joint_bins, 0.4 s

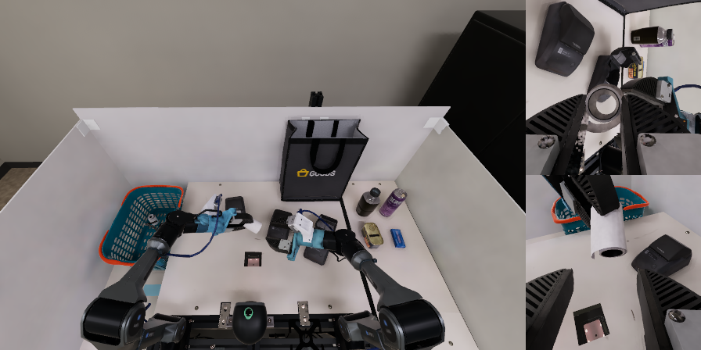R joints 9 77 -38 89 56 -115, 268 -37 343, 29 89 -34, 94 -33 -6, 54. L joints -11 80 -55 -68 57 16, 296 50 360, 28 -83 -48, 1 -50 87, 26. Camera -78 -1 1063, 64 -1 -76, -1 -100 0

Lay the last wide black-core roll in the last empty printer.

157 145 91 101 108 162 140 128 128 128 128 128 129 0
